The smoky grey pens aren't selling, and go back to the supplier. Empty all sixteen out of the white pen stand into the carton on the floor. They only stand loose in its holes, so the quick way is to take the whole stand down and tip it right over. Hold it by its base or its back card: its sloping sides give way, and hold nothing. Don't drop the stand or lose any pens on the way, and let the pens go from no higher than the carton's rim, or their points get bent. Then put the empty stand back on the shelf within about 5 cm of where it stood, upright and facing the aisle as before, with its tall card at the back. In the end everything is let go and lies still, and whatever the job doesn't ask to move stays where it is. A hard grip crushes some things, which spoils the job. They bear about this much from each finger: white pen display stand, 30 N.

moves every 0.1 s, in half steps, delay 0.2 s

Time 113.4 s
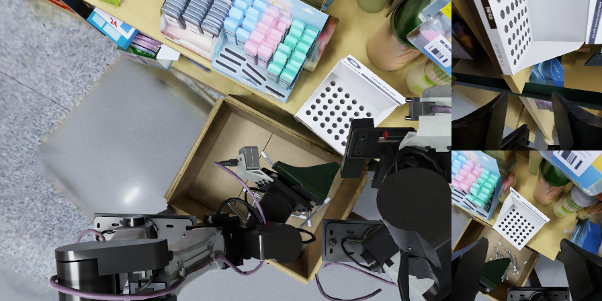C585 R546637263503552586600497499087 L532695251550529581531406515053

L495508493499504506500
L495508495499504506500
L495506493499504506500
L497506492499504506500
L497506492499504506500
L497504494501504504500
L497502494
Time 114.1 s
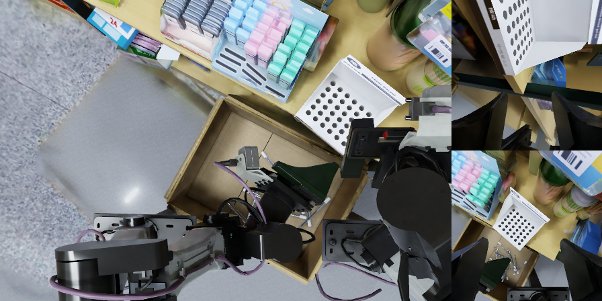C585 R546637263503552586600497499087 L532696251550530581533407515053

L499502494
L499502494
L499502494
L499502494
L499502494
L499502494
L499502494
L499502494
L499502494
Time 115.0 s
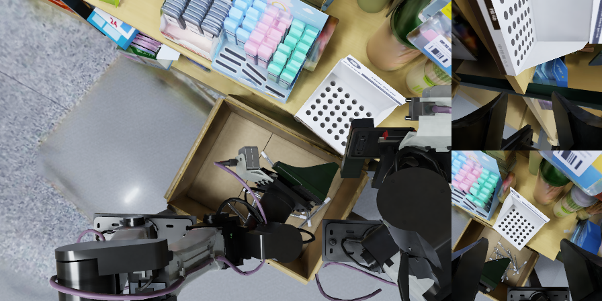C585 R546637263503552586600497499087 L532696251550530581534407514053

L499500496
L501498496
L502498498
L502496498
L502496498
L502496498
L502496498
L502496498
L502496498
L502498498
hold
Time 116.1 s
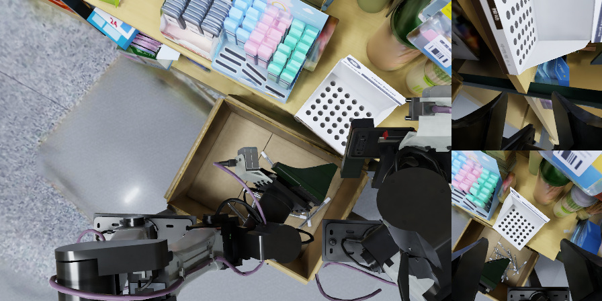C585 R546637263503552586600497499087 L531697250550530581534407514053

hold
hold
hold
hold
